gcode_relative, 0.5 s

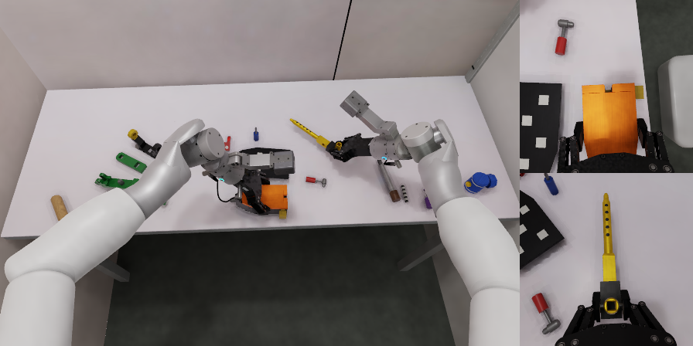R 655 -205 51, 44 52 -74, 76 -65 -1, 24. L 512 -13 57, 0 -49 -87, -100 1 0, 64. Camera 147 -7 867, 47 1 -88, 0 -100 -1

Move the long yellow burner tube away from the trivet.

T1 G91 G1 X-13.3 Y-31.0 Z-1.8 A-0.9 B0.5 C-16.2 S0.0
T2 G91 G1 X0.0 Y0.0 Z0.0 A0.0 B0.0 C0.0 S23.3
